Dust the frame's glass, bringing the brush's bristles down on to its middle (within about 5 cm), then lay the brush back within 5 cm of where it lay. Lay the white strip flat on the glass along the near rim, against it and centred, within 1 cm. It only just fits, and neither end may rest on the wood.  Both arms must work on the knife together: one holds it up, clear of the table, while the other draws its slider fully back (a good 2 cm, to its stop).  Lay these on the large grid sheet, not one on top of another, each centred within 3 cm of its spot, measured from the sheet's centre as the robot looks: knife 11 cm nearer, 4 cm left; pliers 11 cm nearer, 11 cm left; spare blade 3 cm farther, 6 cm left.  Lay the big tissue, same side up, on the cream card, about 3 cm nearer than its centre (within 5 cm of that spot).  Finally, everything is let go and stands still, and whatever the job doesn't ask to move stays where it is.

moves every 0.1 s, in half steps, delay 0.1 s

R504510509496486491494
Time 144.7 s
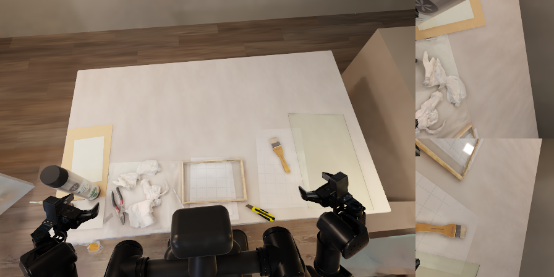C566 R595734309462560570588500548107e593747217 L382735291525560576595498470107e397740192

R507518516494472480494
R513532525488452469485
R516542532483440462488e584420497
R521548535480436457481e598398510
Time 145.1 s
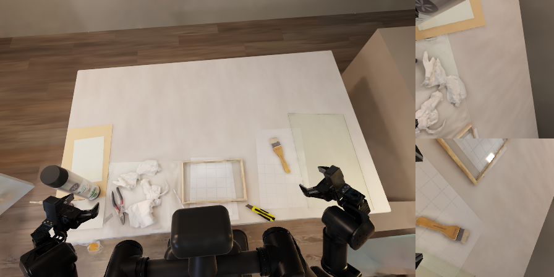C566 R596738315455572554567487573093e602739218 L382735291525560576595498470107e397740192

R526550534479434453486
R523552535481432453480
R523550537483432456487
R519550539485430456483e559398571
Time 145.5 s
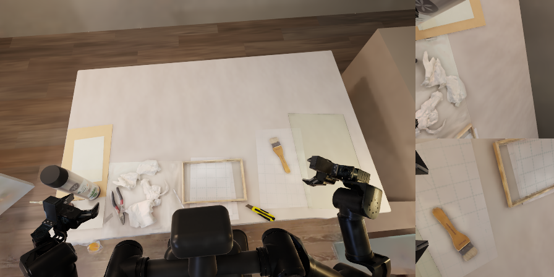C566 R600747321462588528526481595074e616722225 L382735291525560576595498470107e397740192

R516548540488430457488e549394580
R511552537490426461485
R509554537493426464490
R504552540497424467490
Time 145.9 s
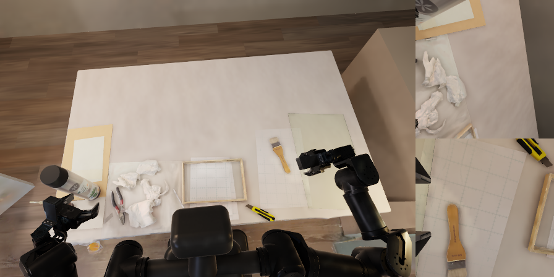C566 R603757331482598506463488592055e625701243 L382735291525560576595498470107e397740192

R500550539500422471494
R496550538503420476494
R491550535502420480500
R485552534503420484500
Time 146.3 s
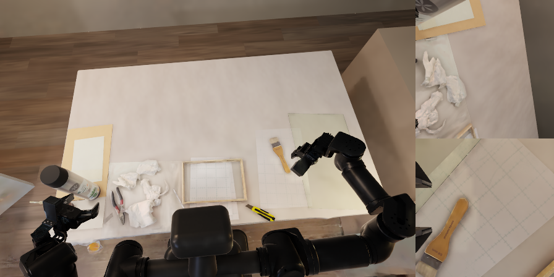C566 R600767339495600505418494556047e622686263 L382735291525560576595498470107e397740192

R481552535504418489500
R477556532504418491500
R473558533506418493500
R472570529503426495500
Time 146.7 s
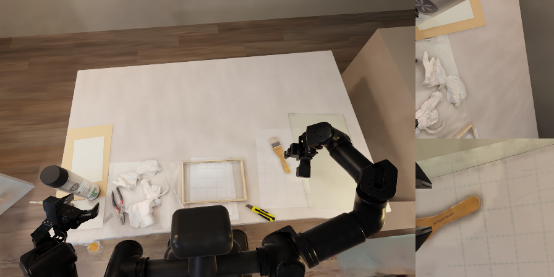C566 R597776346498600509400497507047e615678279 L382735291525560576595498470107e397740192

R472578525503436496500
R482570510500464498500
R491558496498490500500
R499532496
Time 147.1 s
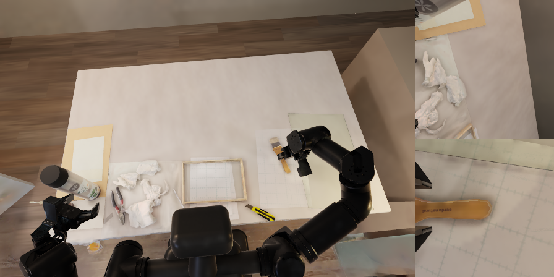C566 R593790351496599511404500472047e609681288 L382735291525560576595498470107e397740192

R501514496
hold
hold
hold
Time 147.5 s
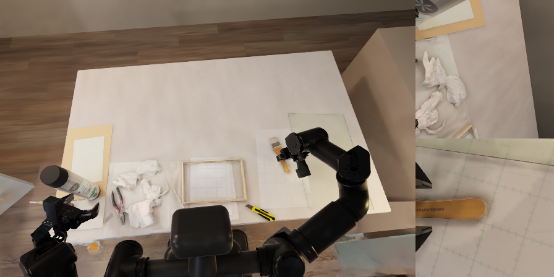C566 R593792350497599510404500472047e608682289 L382735291525560576595498470107e397740192

hold
R500504500
R498506500
R498506500500498498500
R498504500
R498504498
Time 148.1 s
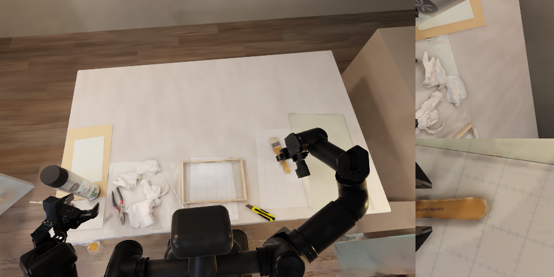C566 R593793350497599510404500471047e608682289 L382735291525560576595498470107e397740192

R498506498
R498506498
R500506498
R500506498
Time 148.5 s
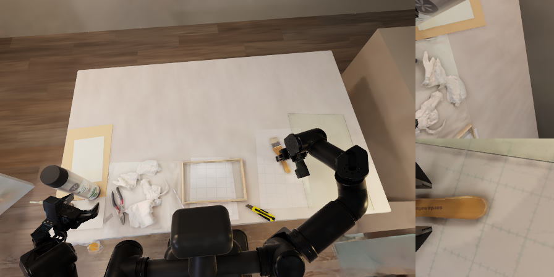C566 R592794350497599510404500471047e608683290 L382735291525560576595498470107e397740192

R500506498
R500506498
R502506500
R502506500
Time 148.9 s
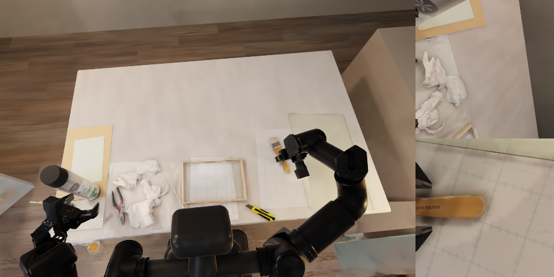C566 R592795350497599510404500471047e607683290 L382735291525560576595498470107e397740192

R500506500
R500506498
R500506498
R500506498
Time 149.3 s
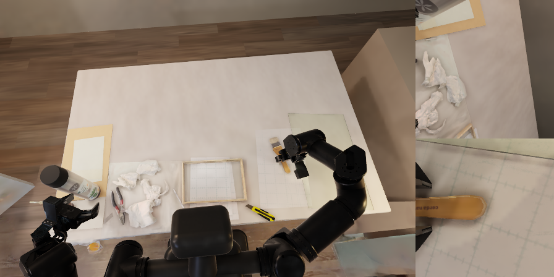C566 R592795350497599510404500471047e607683290 L382735291525560576595498470107e397740192

R500500500
hold
R500498500
R500496498
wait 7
R500498500500500500487
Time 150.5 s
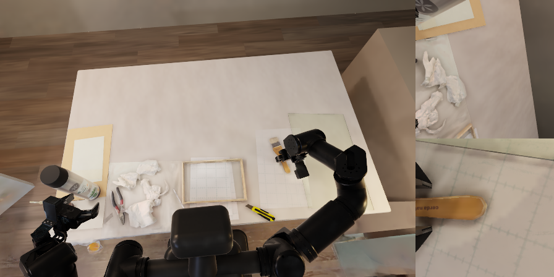C566 R592795350497599510404501471047e607683290 L382735291525560576595498470107e397740192

R500496500500500500487
R500496500500500500460
R500498500500500500463
R500500500500500500473
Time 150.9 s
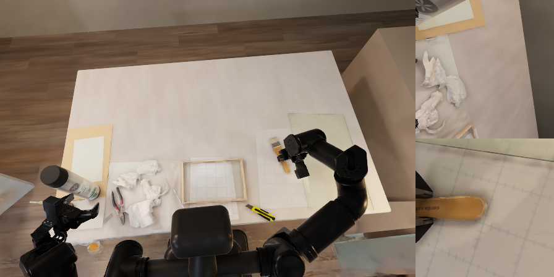C566 R592794350497599510404501471028e608683290 L382735291525560576595498470107e397740192

R500500500500500500473
R500500500500500500473
R500478500
R500456500
R482422496498498500490
R466398489495494497490
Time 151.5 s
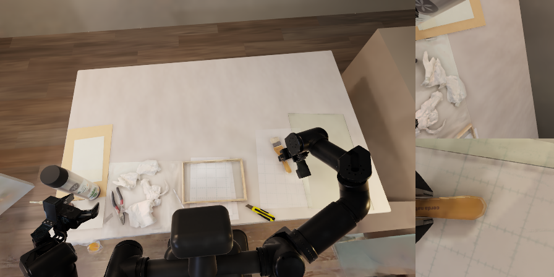C566 R592789348498600508404501471028e608680289 L382735291525560576595498470107e397740192

R426416472487486493490
R397444456480478490490
R380472440474474488490
R382484439472474486490
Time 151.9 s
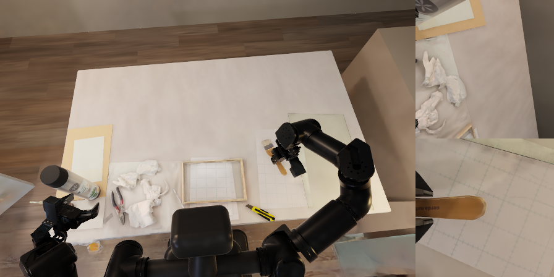C566 R574775339504600494408501460028e601672293 L382735291525560576595498470107e397740192

R383490435476472487490
R383494433478472487490
R384494431484474490490
R383494433488474491490
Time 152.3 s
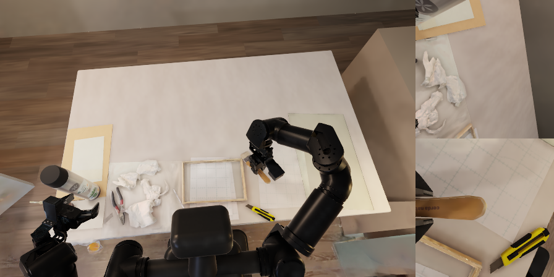C566 R553773327513597481415501447028e587668303 L382735291525560576595498470107e397740192

R384492431491474494490
R381492433493472494490
R387498434495474495490
R390506439497476495490
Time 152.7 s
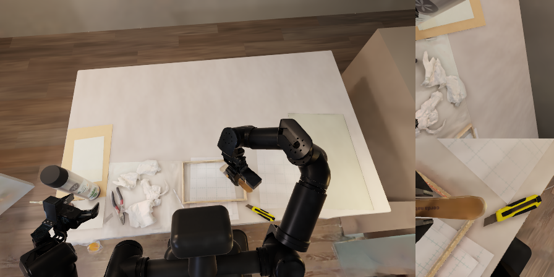C566 R527771312521595478426501432028e567665309 L382735291525560576595498470107e397740192

R431524459496484497490
R466538479498490500490
R491528494e502536511
R495510495e509524506
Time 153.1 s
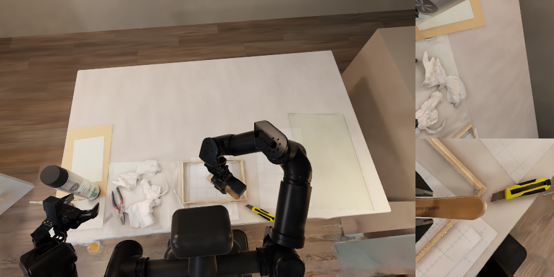C566 R518776306525595479432501426028e557667312 L382735291525560576595498470107e397740192

R496502497
hold
hold
R501512496
R506522491
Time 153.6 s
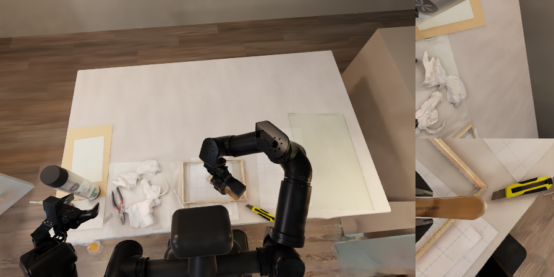C566 R518776306524595479432500427028e559670313 L382735291525560576595498470107e397740192

R513526486
R518526481e528532504
R521516480e535528501
R520510473
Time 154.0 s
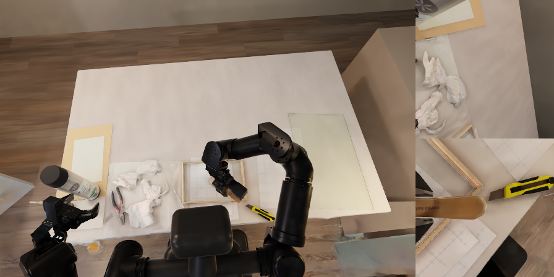C566 R521781304524595479432501427028e562673313 L382735291525560576595498470107e397740192

R522506474
R523504476
R515502485
R507502495
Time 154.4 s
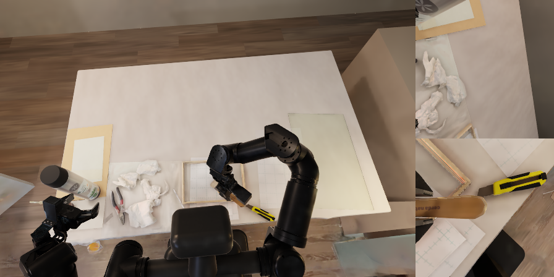C566 R524781299524595478432500427028e566675312 L382735291525560576595498470107e397740192

hold
hold
R502480500
R502460500
R528452532507506506490
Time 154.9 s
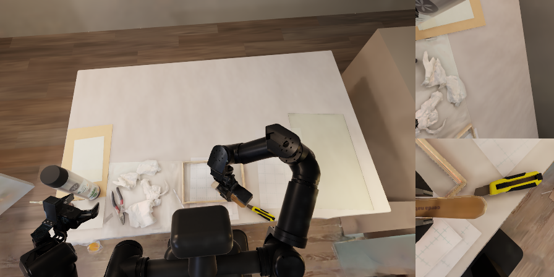C566 R525779299524595478432500427028e569673312 L382735291525560576595498470107e397740192

R556456567512510511490
R582478588516516513490
R590498596517520516490
R598506590518524514490
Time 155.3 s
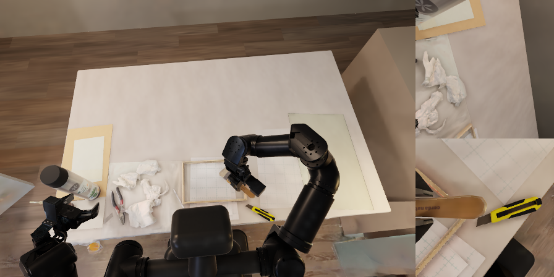C566 R537773312516598485427501431028e582670306 L382735291525560576595498470107e397740192

R603506587516526513490
R606504579514526511490
R611504578514528509490
R611504574514528509490
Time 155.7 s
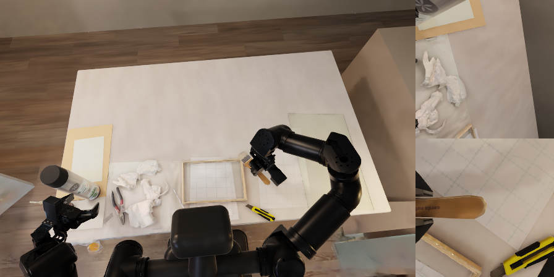C566 R561775331506600495416502446028e601675295 L382735291525560576595498470107e397740192

R614504572512530509490
R615510569513532507490
R616514569513530507490
R595544554509524506490
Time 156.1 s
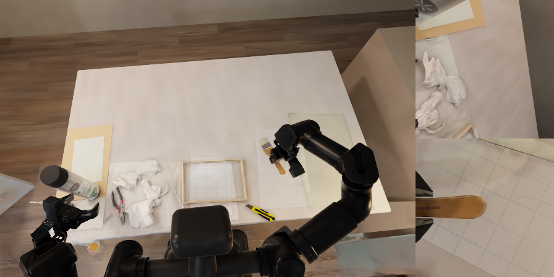C566 R584777346500600504407501464028e608679289 L382735291525560576595498470107e397740192

R573572544507520504490
R538578516502510500490
R513570499
R497550495
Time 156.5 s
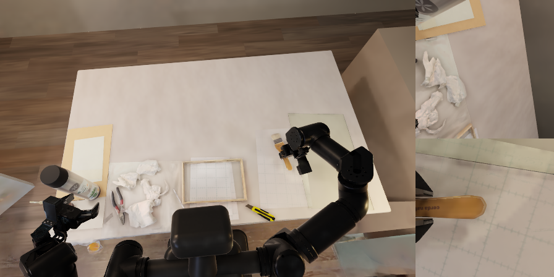C566 R593790351499600508404501472028e608684289 L382735291525560576595498470107e397740192

R499534496
R500516500500500500517
R500506500500500500517
R500502502500498500515
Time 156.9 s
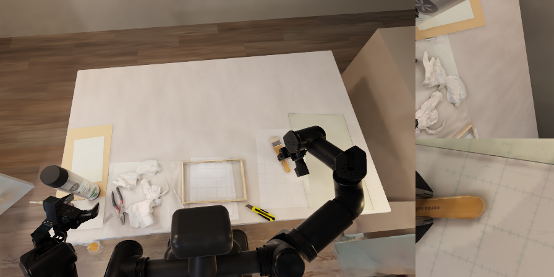C566 R593794351499600507404501472039e607686291 L382735291525560576595498470107e397740192

R500500502500498500505
hold
hold
hold
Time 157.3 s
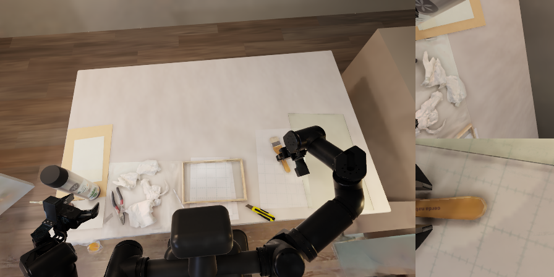C566 R593794351499600507404501472043e607686291 L382735291525560576595498470107e396739191

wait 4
R500482500 L520512504494514507490
R498464500 L540522506487530516490
R498438502 L569542510476550526472
R498420502 L589554512470564535477
R497426505 L602562511466572538464
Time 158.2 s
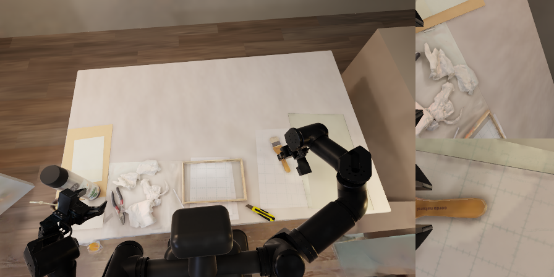C566 R593784350499600506404501471043e608682289 L393741294534573559581509442081e386728193

R497440505 L604564509466574538475
R498468502 L607564506468578536467
R497488504 L608564502472580537479
L611566494479580534474
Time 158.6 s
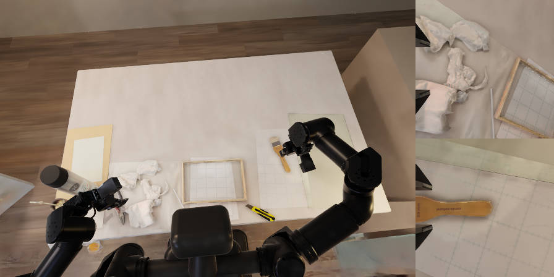C566 R593777351499600507404501472043e609679287 L413752297533592523537509408043e369706212

L615566487481582533484
L615566475486584528484
L610562472493584525491
L608564461496582520493
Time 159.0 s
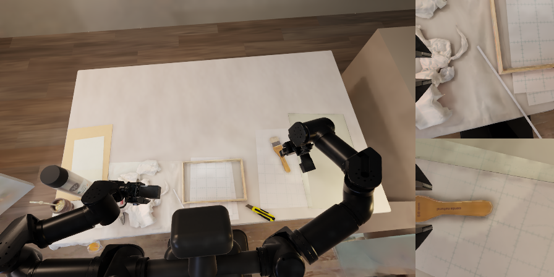C566 R593777351499600507404501472043e609679287 L437765294520598500479505402023e367685248

L609562457499582514500
L611564456500580510500
L612564454500578510500
L596572459500568508500
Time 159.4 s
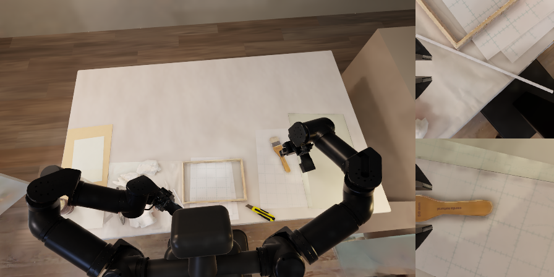C566 R593777351499600507404501472043e609679287 L456775288510599494435502424021e382677278

L583580464501556504500
L541574478499530504500
L511560486498510502500
L499534496
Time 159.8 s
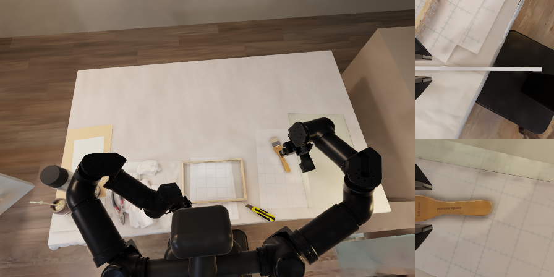C566 R592777351499600507404501472043e609679287 L469790283505600493414501449021e402683296

L499512496
hold
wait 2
L500504502
L500506502
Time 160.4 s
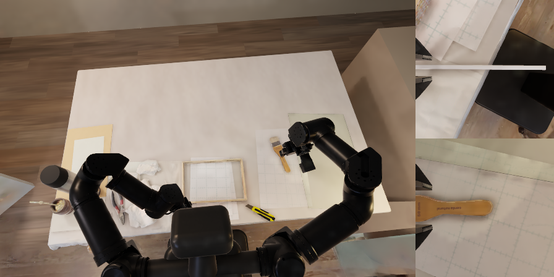C566 R592777351499600507404501472043e609679287 L469792283505600493414501449021e403685297

L500506500
L500504500
L502504500
L502506500
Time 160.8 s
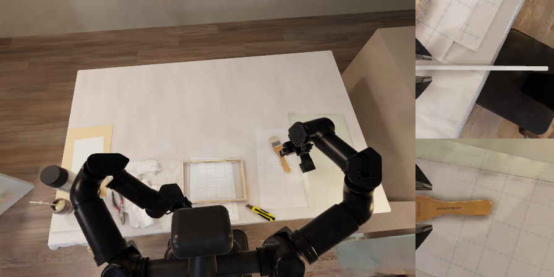C566 R592777351499600507404501472043e609679287 L469793283505600493414501448021e403685297

L500506500
L500506502
L500506500
L500506500
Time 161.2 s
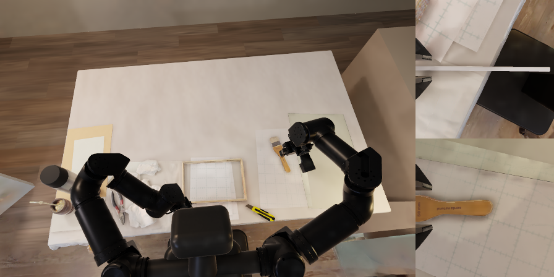C566 R592777351499600507404501472043e609679287 L469793283505600493414501448021e404686297

L500506500
L500506500
L500506498
L500506498
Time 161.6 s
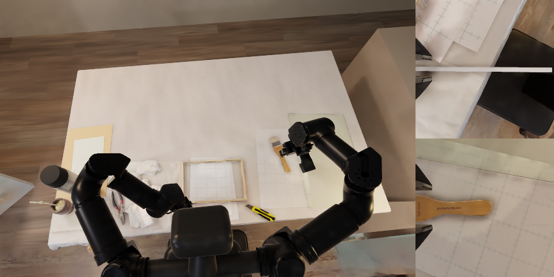C566 R592777351499600507404501472043e609679287 L470795284505600493414501449021e404687298

L500506500
L500506500
L498506498
L498506498
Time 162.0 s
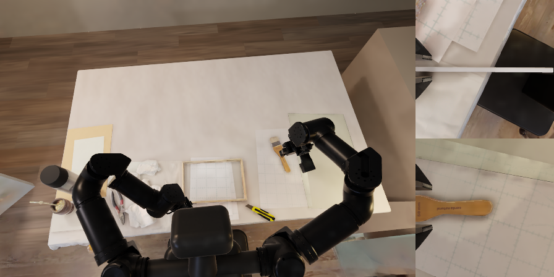C566 R592777351499600507404501472043e609679287 L470795284505600493414501449021e404687298

L498506500
L500500500
hold
L500498500
hold
L500500500500500500479
L500500500500500500479
L500500500500500500488
